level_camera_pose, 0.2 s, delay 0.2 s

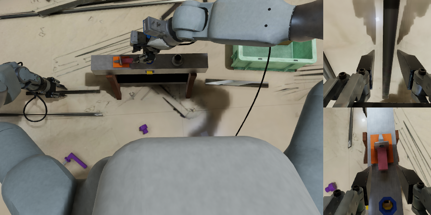R -98 858 323, -58 81 -2, -2 1 100, 36. L -455 1173 263, 31 95 0, -2 1 100, 31. Camera 1196, 0 99 16, 100 0 0
R476714331442581498498501600036 L386793316531595500498501600031

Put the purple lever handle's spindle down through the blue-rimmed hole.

L383782297532593516503483598064
